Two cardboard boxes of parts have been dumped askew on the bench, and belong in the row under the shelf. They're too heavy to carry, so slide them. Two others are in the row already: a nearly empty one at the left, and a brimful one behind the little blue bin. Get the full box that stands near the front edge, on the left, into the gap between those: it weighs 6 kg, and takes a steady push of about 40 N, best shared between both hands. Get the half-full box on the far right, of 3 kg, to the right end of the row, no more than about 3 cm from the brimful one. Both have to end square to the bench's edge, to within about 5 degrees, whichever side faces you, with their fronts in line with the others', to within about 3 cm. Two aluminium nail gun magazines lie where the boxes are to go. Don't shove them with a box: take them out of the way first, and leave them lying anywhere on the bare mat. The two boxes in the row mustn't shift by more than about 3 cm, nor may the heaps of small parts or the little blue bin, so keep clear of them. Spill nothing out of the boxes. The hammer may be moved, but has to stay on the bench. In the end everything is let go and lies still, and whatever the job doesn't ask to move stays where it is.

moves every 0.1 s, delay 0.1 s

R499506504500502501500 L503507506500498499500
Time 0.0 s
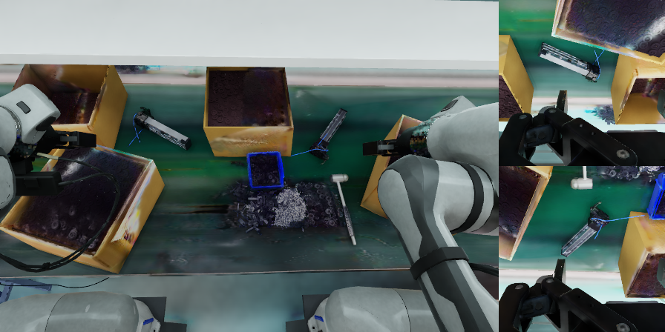C560 R587635342500587548400502497087e574591192 L408631340500586550400501498088e423590190

R499512508500503502500 L505514511500496498500
R498521515500505502500 L509523519500494497500
R498524518499506503500 L510525522500493497500
R497526519499507503500 L510526523500493497500
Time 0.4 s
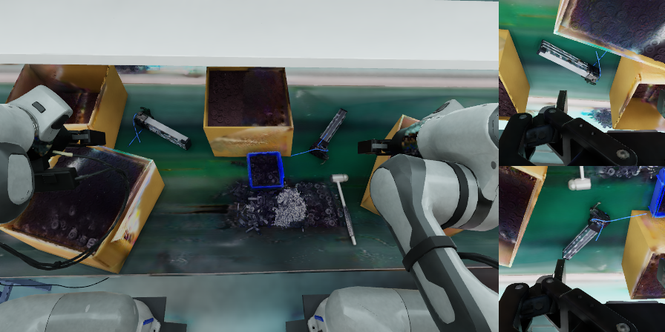C560 R586643347500588548400498504087e573586197 L410639346499587550401505490088e423585195

R498524519500507503500 L510526523500492497500
R497524518500507503500 L510526523501492496500
R498525517500507503500 L510526523501492497500
R498525518499506503500 L509526522500493497500
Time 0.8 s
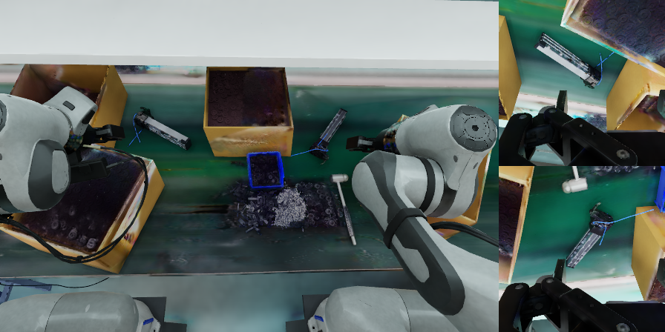C560 R584653354501588547401493514087e573578207 L414650356498586551403510479088e424576207

R498525518499506503500 L510525522500493497500
R497524519500507503500 L510525523500492496500
R498524519500507503500 L510526523500492496500
R498525519499506503500 L509526523500493497500
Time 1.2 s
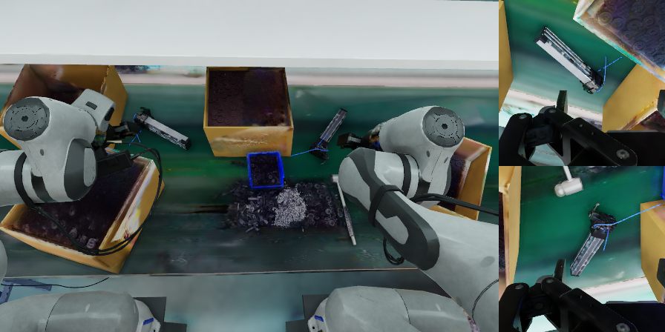C560 R583664361501589545403489524087e573570221 L418662365497587550407515468088e426568223

R499524519499506503500 L509525523501493497500
R498522520499506502500 L508525524500492497500
R498523520499506502500 L508525525500492496500
R498523521499505503500 L506524526499493497500
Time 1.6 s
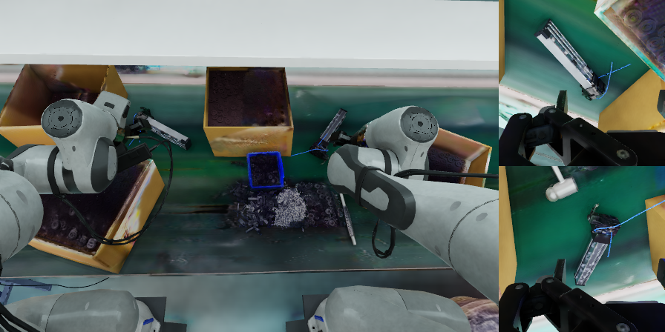C560 R582674368502590543406486532087e573565238 L421672374496587550412520457088e427564242

R499523522499505503500 L505524526500493497500
R499522522499504502500 L504523527499493497500
R498521522499504501500 L504524527499493497500
R499522522499504501500 L502523528499493497500
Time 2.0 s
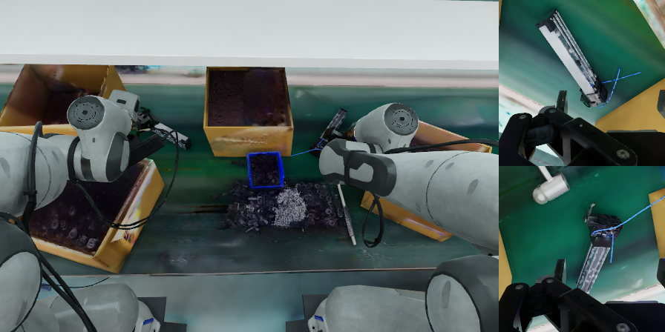C560 R581684377501591541409484539087e574564255 L422683385495588548418524448088e425565261

R500522522498504502500 L501522529499494497500
R500521523498503502500 L500522529498494497500
R500520524498503501500 L499521530498494497500
R499520524498503501500 L498521529498494497500
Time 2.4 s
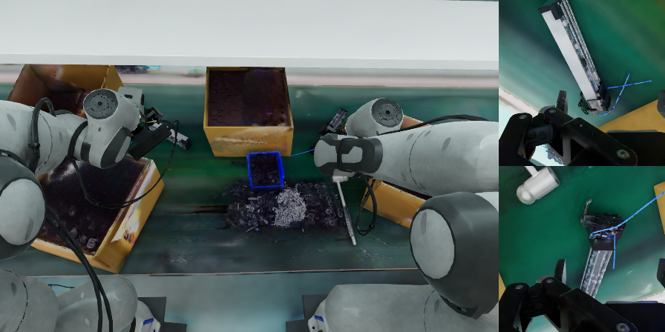C560 R580693386501592539412483544087e575566271 L422692396495589545425527440088e418569277

R500521524498503501500 L497521529498494497500
R501520525498502501500 L497521529498494497500
R500520524498502501500 L497520530498494497500
R500511514 L498512518499497499500
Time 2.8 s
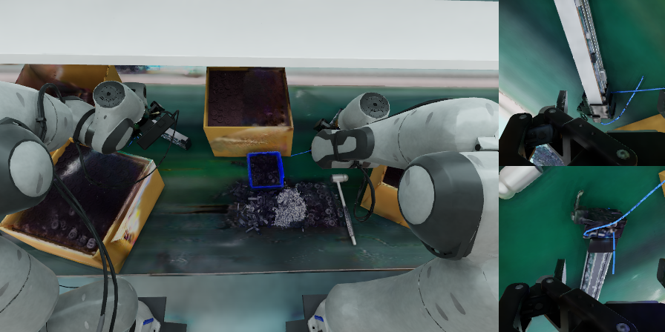C560 R579701396501593536414483547087e577570284 L420701408496590543432529432088e413575290

R500509512499501500500 L499510515499497499500
R500510511499502500500 L498510514499496499500
R500514515 L498513519498496498500
R500510510 L499510513
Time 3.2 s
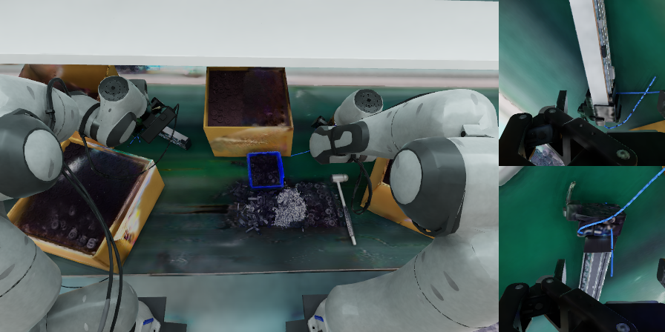C560 R579706400501594534415483549087e578573291 L419705414496591541436529429088e412579297

R501505507499501500500 L500505509499499499500
R500504506 L500505507499498499500
R500506508 L500507509
R500506506500501500500 L500507508
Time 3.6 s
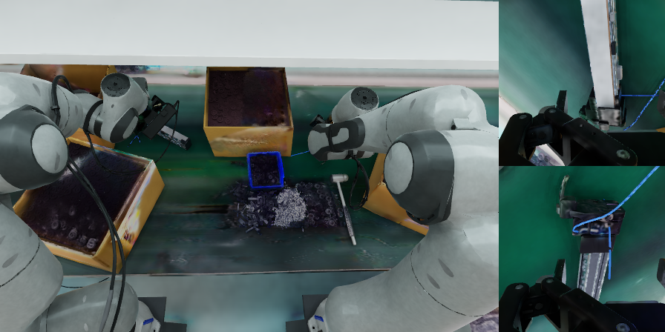C560 R579708403501594533415483550087e578575295 L419708418496592540438529427088e411582301

R500505505 L499504506499499500500
R499504505499500500500 L499504506
R501505506 L500505507500498499500
R501504505499501501500 L500505506
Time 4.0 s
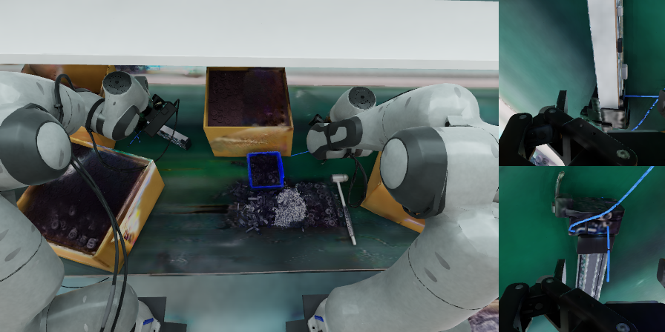C560 R579710405501595532415484551087e578576297 L418709420496592539440529426088e410584303

R501502503 L500503503
hold
hold
hold
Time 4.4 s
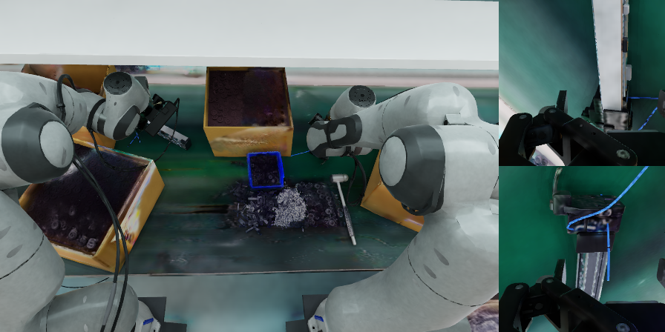C560 R579710406501595532416483552087e579578300 L418710421496592539440529426088e412586305

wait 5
R505508505495500499500 L501509502497498503500
R510516510489501499500 L502518504494495507500
R513521517486502499500 L503525508492494509500
R512523518486502499500 L500525509492494509500
R509523513490502499500 L493523506491494507500
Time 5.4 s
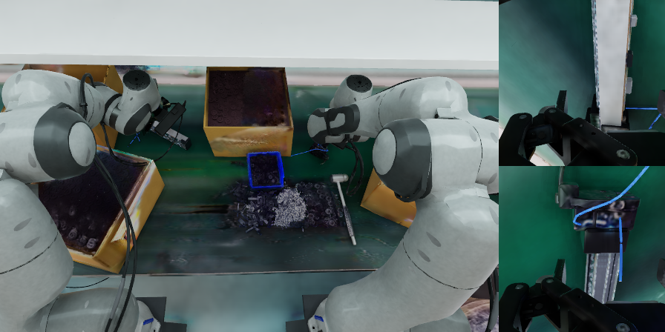C560 R583719410503599514417494555087e579584307 L419719422484595528444515419088e417591311

R507523512493503498500 L492522506490494506500
R505519507496502499500 L495517504492495504500
R503515506497501499500 L496513504494497503500
R503507503499501499460 L497506501497498502460
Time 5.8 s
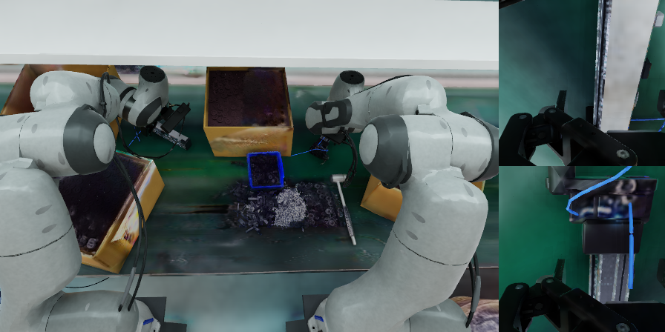C560 R585727414504600507418499558087e579592315 L417727423477596515449501414088e419598316

R501502501499501499460 L498501501499499501460
R500498500500500499460 L500499501500500500460
R501499500500500499460 L499500499500500500460
R502499500500500499460 L499500499500500500460
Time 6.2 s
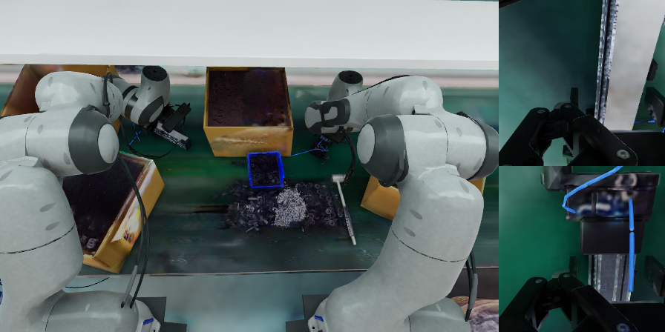C560 R585728414504600506419500558057e579593316 L416727424476596514449500414058e419599317

R502499500500500499460 L500500499500500500460
R500499500500500500460 L500500500500500500460
R500500500500500500461 L500499500500500500460
R500500500500500500467 L500500501500500500468
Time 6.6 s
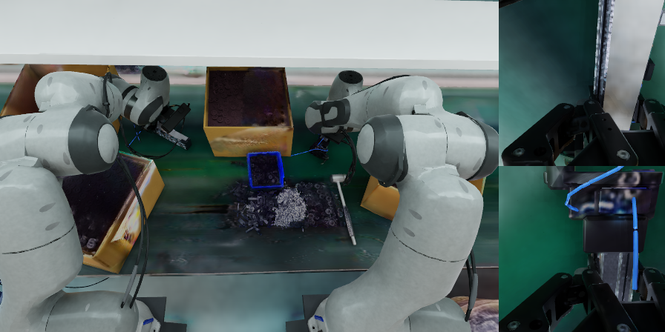C560 R585728414505600506419500558033e579593316 L416727424476596514449500414033e419599317

R500500500500500500467 L500500501500500500468
R500500500500500500467 L500500501500500500468
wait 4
R499492497502499500490 L502491499504502498490
R498483495503499500490 L505483498508504496490
R497475492504498500490 L505476493510505495490
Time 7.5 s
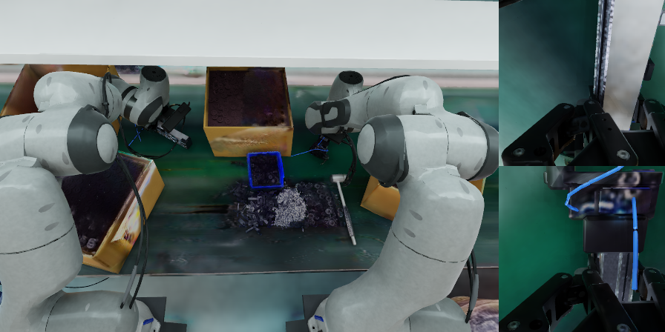C560 R585725413504600508418499558033e579591314 L418725425479596521447507416033e419597315

R497473492503498500490 L505475491510505496490
R498486496 L504486495506503498490
R500496499 L500496496
R501501501
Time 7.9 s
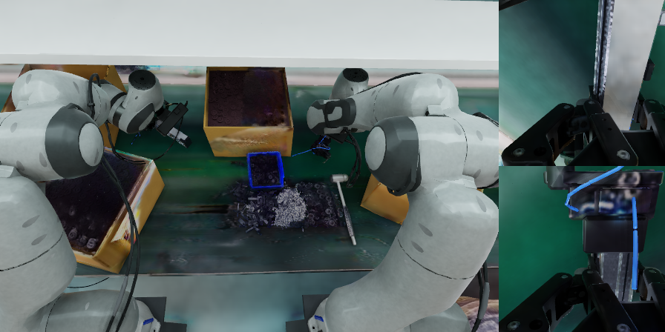C560 R584719411504599511417498556033e579586309 L419718423484594530443516419033e418590310

R501499502
R500498502
hold
hold
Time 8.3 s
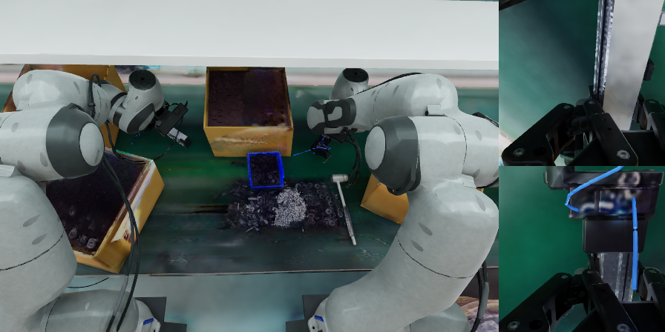C560 R584719411504599511417497556033e579586309 L419718423484594530444516419033e418591311

hold
hold
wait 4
R500497491501501499490 L495492493503496494490
R499494482502503497490 L489483485505492488490
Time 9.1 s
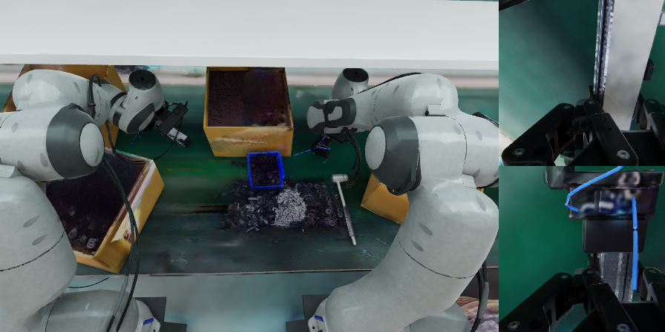C560 R584718411504599511418497557033e578584307 L419717422485594531447518418033e416588308

R499491475503504496490 L484476478507491484490
R498491475502503495490 L485477477506491484490
R500492476502503495490 L492478478506492487490
R501492476503504495490 L493477477506493490490
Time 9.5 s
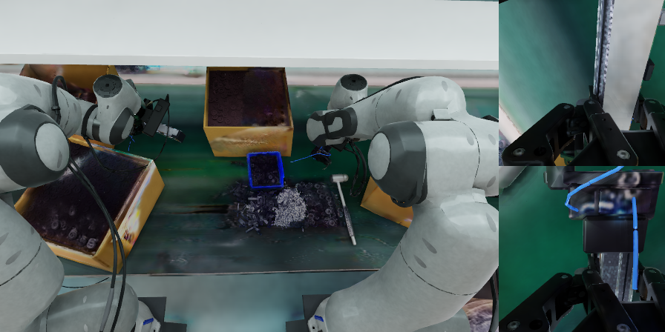C560 R584714401511599513421500561033e576579300 L412708413499592539465536414033e410580298

R499492476503504496490 L495474476506495494490
R499492476502504496490 L496474475505496496490
R499491477502504495490 L499475475505496499490
R498492476503504495490 L500475475504498501490
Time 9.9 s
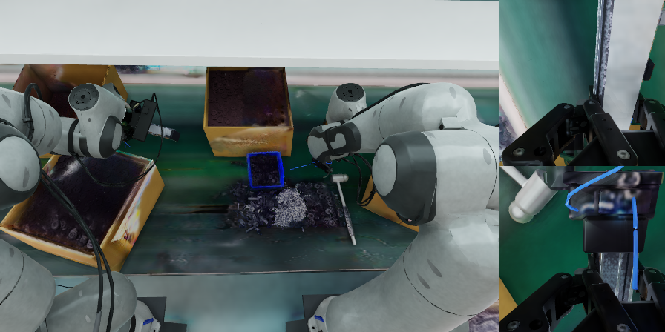C560 R584711391517597516424503565033e574573292 L410697403501588547473545415033e411573285

R496493476503504496490 L501475474504498503490
R496493476502504497490 L500474476504498503490
R494494477502504497490 L498475475504497503490
R492494477502504497490 L496478474503497503490
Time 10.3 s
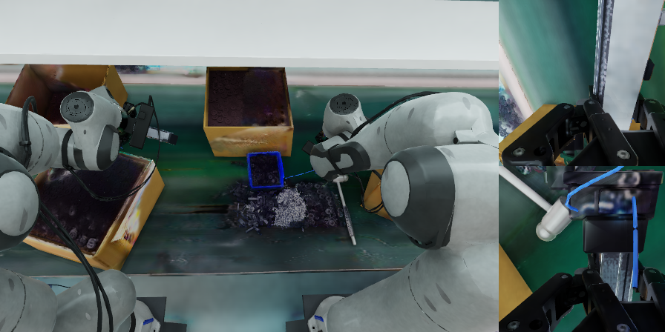C560 R582708381522596517429504570033e573569284 L411687392495586551474548416033e420567271

R490496477502504498490 L490479474502495502490
R490496478502504499490 L488480475501493502490
R489497478502504499490 L482484475499492501490
R487497478501505499490 L477487476498490500490
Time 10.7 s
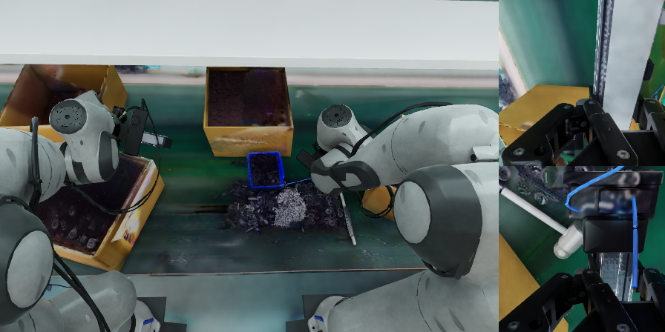C560 R578707371525595518433503575033e574567276 L406679381487585551481548415033e429564257

R486498480501505500490 L473492479497489499490
R484499481501504500490 L472494482497489499490
R484501481501504501490 L471497483496489499490
R482501481501505501490 L470498484496488498490
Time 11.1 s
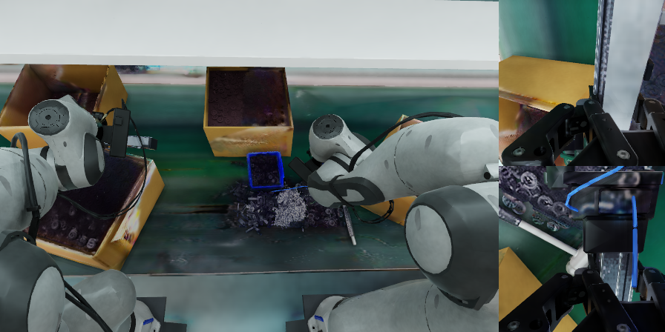C560 R572707363526595517439502579033e574565270 L394676371481588544497544410033e434564249

R481500483501505501490 L469498484496488498490
R481501482501504501490 L469498485496488498490
R481502482501504502490 L469498485495488498490
R482502482501505502490 L469498486495489498490
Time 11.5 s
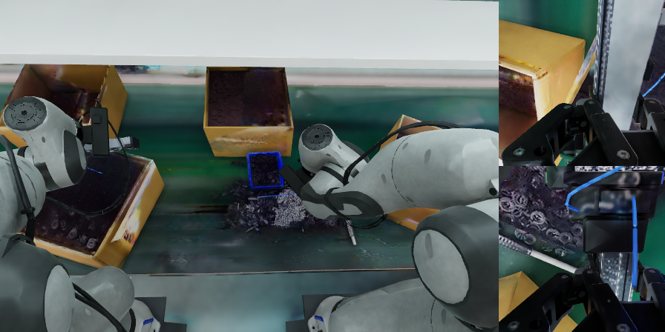C560 R565707355525595517445500583033e574564265 L382676363478591534516538409033e436565248

R481502483501505502490 L468498487496489499490
R480502483501504502490 L468499487497489499490
R481502482500504502490 L468499487497489498490
R481501482500505502490 L468500488496489498490
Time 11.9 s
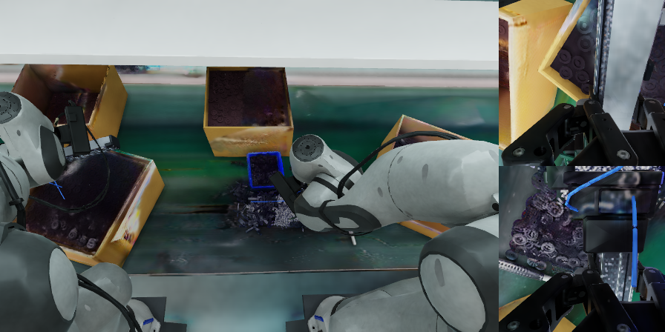C560 R558708347523596516450498587033e574564262 L369676356475593525532533411033e436564249

R481501482501505501490 L466500489496489498490
R481501483501504501490 L467501490497488498490
R481502482501504502490 L467501491497489498490
R482501483501505502490 L467502491497489499490
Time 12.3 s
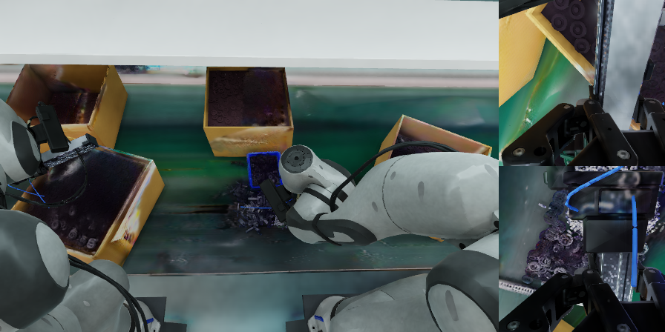C560 R550709340522596515457496590033e574564258 L355677350475595516549527417033e432564253

R481502482501505502490 L466502492497489498490
R481502482501505502490 L466502491497489498490
R481502482500504502490 L466501491497489498490
R481501483501504502490 L466501492497489499490
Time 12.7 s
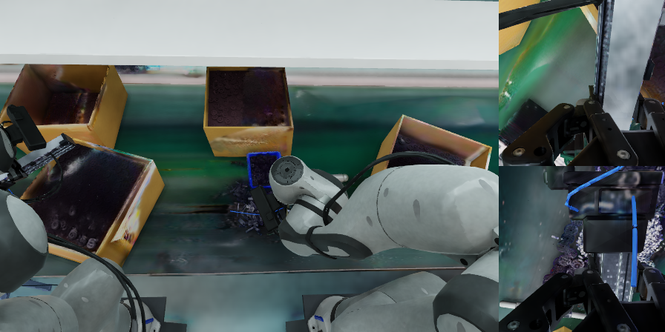C560 R543710332521597515463494593033e573563255 L341678344475597508563522426033e425564258

R481501482501505502490 L466502492497489498490
R481502482501505502490 L466503492497489498490
R481502482500504502490 L465504491497489498490
R481502483500504502490 L467505491497489499490
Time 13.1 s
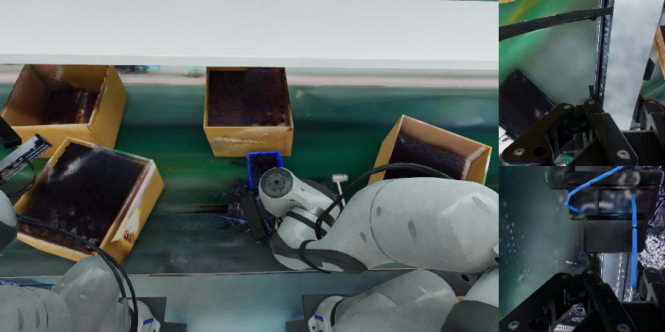C560 R536710325519597514470492595033e573563252 L327679339477597500576518437033e416565261

R481501482501505502490 L469509491497490498490
R481502481501505501490 L470513491496490498490
R481502482501505501490 L473520491496491498490
R481502483501505502490 L475524492495493498490
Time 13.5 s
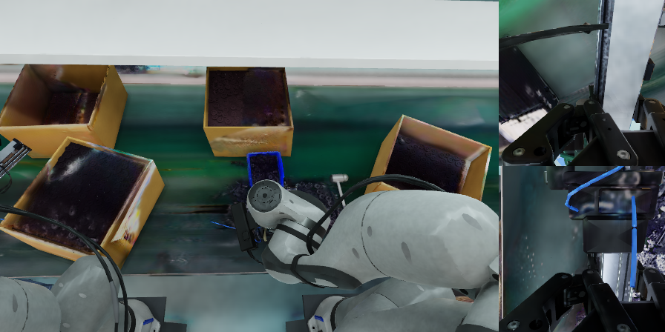C560 R528711317518597514477491597033e572563251 L315685333481598492585512449033e404567265

R481502483500505502490 L482528493495494498490
R481503482500505502490 L485530493495495498490
R480504483497506504490 L490532494496496499490
R480506484495508505490 L492533494496497499490
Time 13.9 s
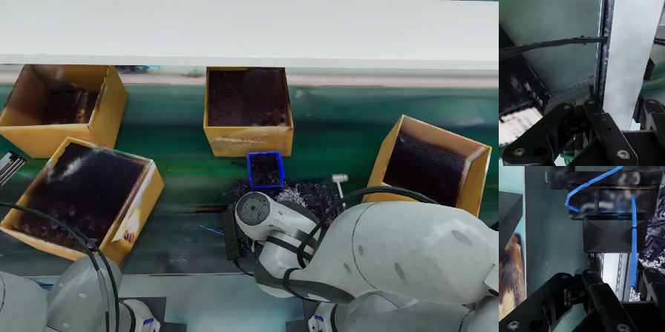C560 R521712310516598512485491598033e571564251 L310698329485597483589506455033e392572269

R480510486493509506490 L493533496496498499490
R482513487493508506490 L493533496495498498490
R488518492495505505490 L493533496496498499490
R493520496497503503490 L494533497497498499490
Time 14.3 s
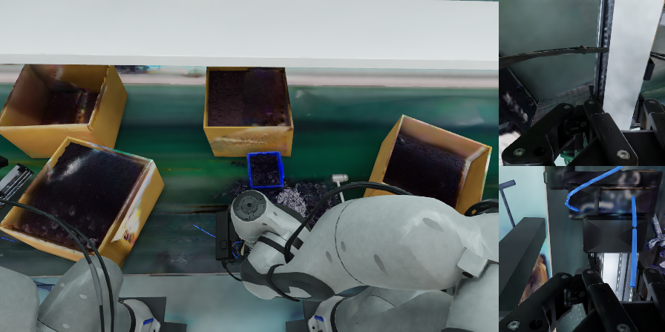C560 R515717304509600501497499600033e566564257 L308712326488596477591501458033e383578274

R497522499 L496532499
R498522501 L497531500499499500490
R499517502 L498525501
R499513501 L499520502
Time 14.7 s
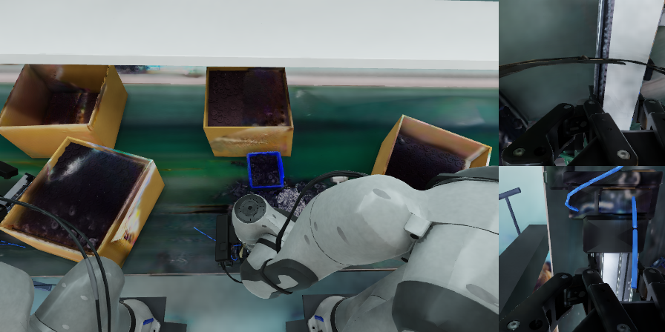C560 R514726304508600499498501600033e560566265 L307724325489596475592500460033e377583277

R499506501 L499510502
R500502501 L498503500
R500500501501500500531 L499500501500501500532
R500500500501500500531 L500500501500501499532
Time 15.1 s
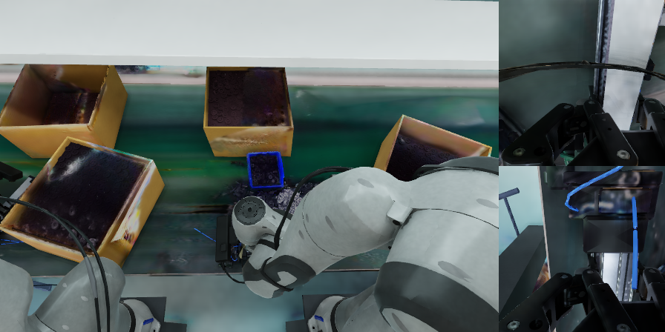C560 R514727304508600500498501600033e558566267 L307727326488596475592501460033e375585279

R500500500500500500531 L500501501500500499532
R501501499500500500525 L501501500500500499525
R500501499500500500516 L501502500500500499516
R500501499500500500507 L501502500500500500507
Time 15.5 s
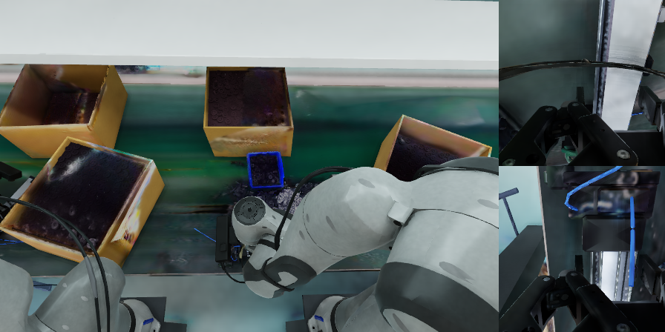C560 R514727304508600500498500600064e558566267 L307727326489596475591500460065e375585279

hold
hold
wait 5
R500490500 L500490500
R500480500 L500480500
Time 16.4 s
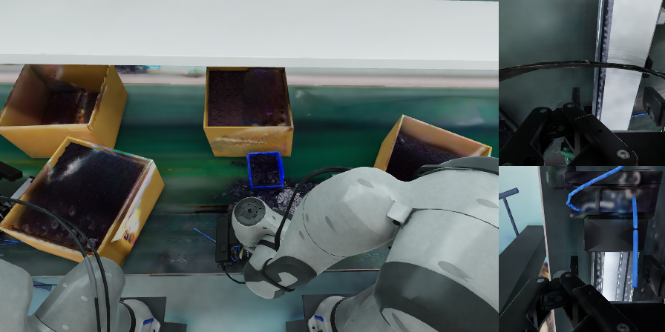C560 R514726304508600500498500600064e560566265 L306726326488596475591501460064e376584278

R500471499 L501472500
R501472498 L503472499
R502475499 L502476499
R502476499 L501475498
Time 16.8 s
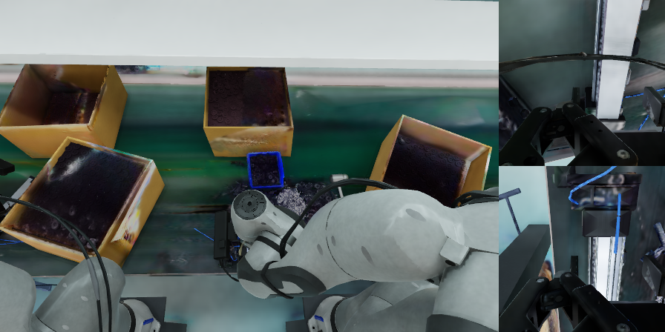C560 R513715304508600500498500600064e567564256 L306715326488596475591501460064e381580276

R501485499 L501485498
R501495499 L502495499
R501502500 L503503500
hold
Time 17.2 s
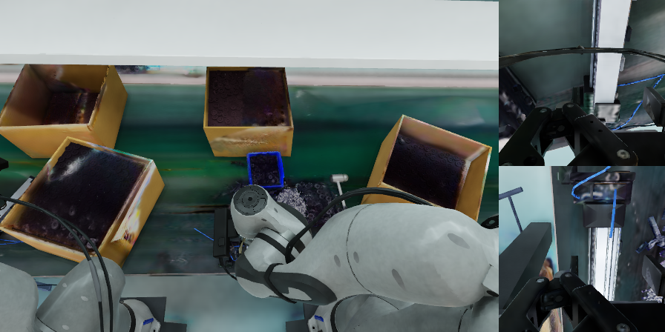C560 R514712304508600500498500600064e571563251 L307712326488596474591500459064e383578275

hold
hold
R503501506499501500460 L501497500501498498460
R505502511499501501460 L501496500501497496460
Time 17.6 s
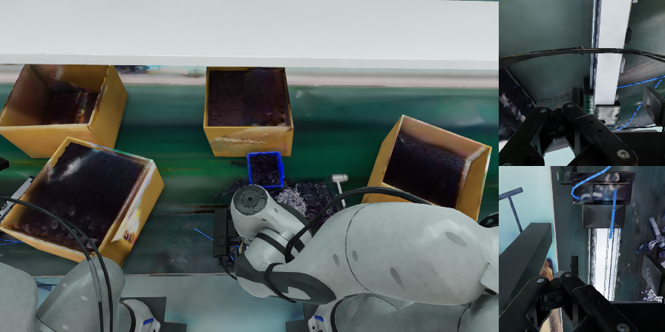C560 R514712305508600500499501600062e571563252 L307711326489596475592500461062e383578275

R509504522497502503460 L501493500502496494460
R511505528495502504460 L502492501502494494460
R514505531495502505460 L503493501502494493460
R514503530495502505466 L503493501502494493466
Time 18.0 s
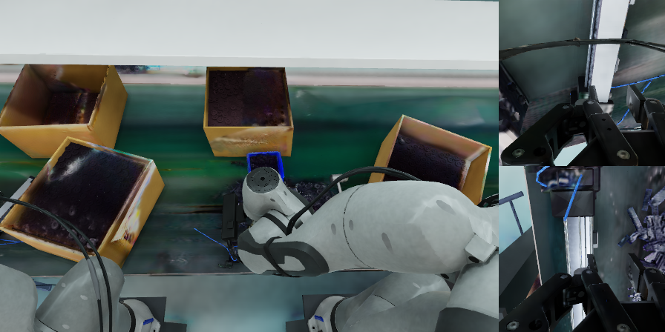C560 R518713316503600494502506600025e569564258 L308708326499597478595493468025e382578274

R516501526496501505475 L503493501502494493475
R518500527496501506484 L502494501502494493484
R520499526496500506493 L503494502502494493493
R520498525497500506500 L503494503502494493500
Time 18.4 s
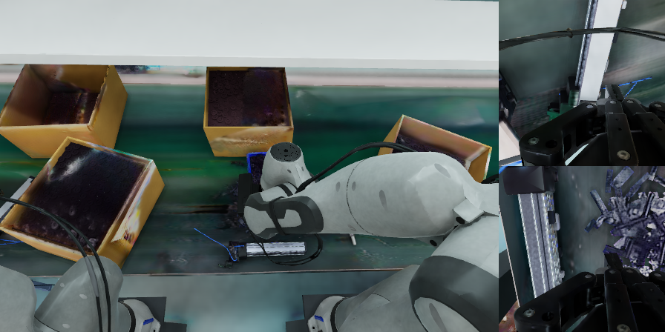C560 R526713327495599488502512599000e569564264 L309705326511598482596485477000e381579273

R521496525497500506500 L504494502502494493500
R522496523498499507500 L504494503502495493500
R523495522498498507500 L504495502502495493500
R524494520498498507500 L505495503502494493500
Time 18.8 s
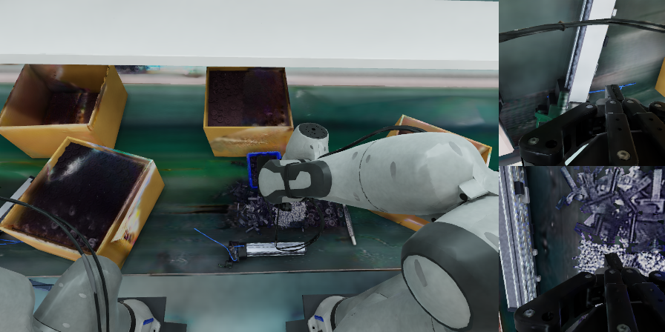C560 R535711338486598485500515599000e570565268 L310703327521597486596477485000e379579272

R524492519499498508500 L505495503502494493500
R525491519500498508500 L505495503502494494500
R526491516500498508500 L505495502502494494500
R526491515500497508500 L506496502502494493500
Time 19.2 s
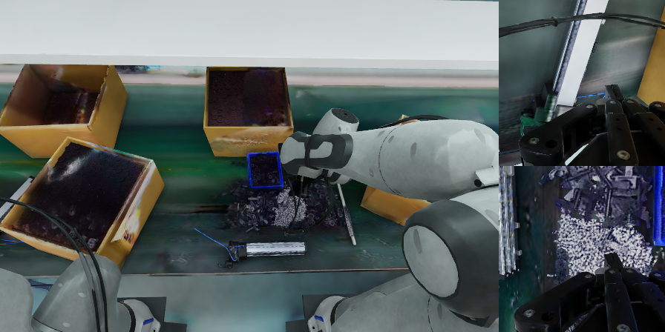C560 R546707346476596484495516599000e573565270 L313700328531595492595469493000e378580272

R527489515501497509500 L505496503502494493500
R528488514502497509500 L505496504502494493500
R527488511503496510500 L506496503502494493500
R527488509503496510500 L507496503502494493500
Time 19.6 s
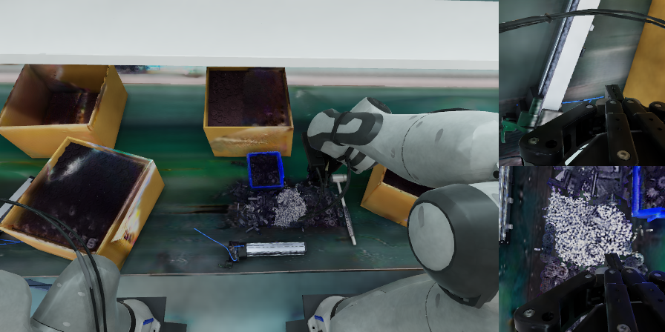C560 R558702353464592485488512599000e576565271 L315698329541591498591459500000e376581271

R528487508504496509500 L506497503502494493500
R528486507504496509500 L507497504501494493500
R528486504505496510500 L506497503502494493500
R529486503506496510500 L507497503502494493500
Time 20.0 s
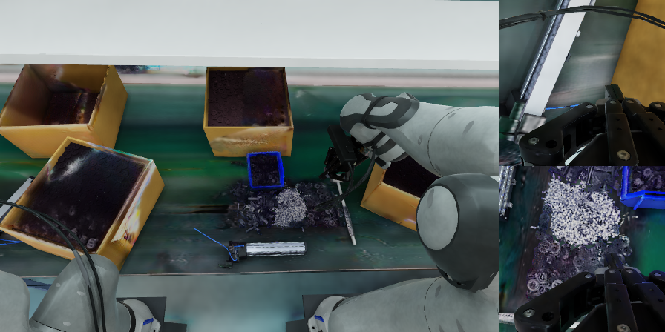C560 R570696356452587488481503598000e579566271 L318697331550587505586450507000e374582270

R529485501507496509500 L507497503502494493500
R528485500507495509500 L508497504502494494500
R528485498508495510500 L508498505502494494500
R529485497508496510500 L508498503502494493500
